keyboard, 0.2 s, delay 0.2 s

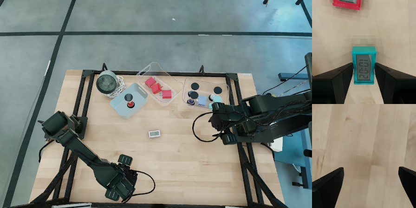R 271 763 225, -41 91 -6, -14 1 99, 65. L -152 899 18, 8 100 -2, 29 0 96, 33. Camera 935, 1 91 41, 100 -1 0

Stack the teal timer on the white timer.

L> r1 w2 x33
